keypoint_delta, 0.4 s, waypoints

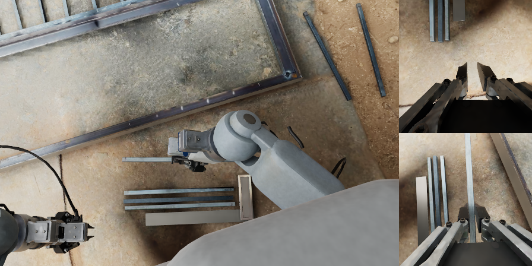R -47 1085 189, -41 91 0, 0 0 100, 11. L -270 1102 8, 42 91 1, 3 0 -100, 18. Camera 1181, 0 97 23, 100 0 0

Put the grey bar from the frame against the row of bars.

R494519457498498506497499484 L500500500500500505500500496
